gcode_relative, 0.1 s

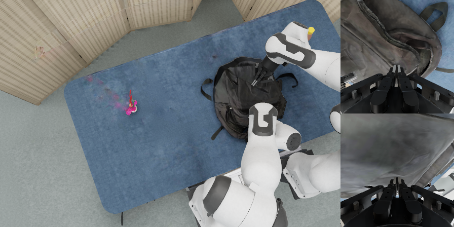R 463 -154 106, -38 48 -79, -92 -29 27, 1. L 299 -67 125, 42 4 -91, -55 81 -22, 1. Camera 248 360 1383, 15 -5 -99, -31 -95 0

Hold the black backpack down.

T1 G91 G1 X0.0 Y0.0 Z0.0 A0.0 B0.0 C0.0 S0.0
T2 G91 G1 X5.2 Y8.3 Z0.1 A-1.9 B1.6 C7.6 S0.0
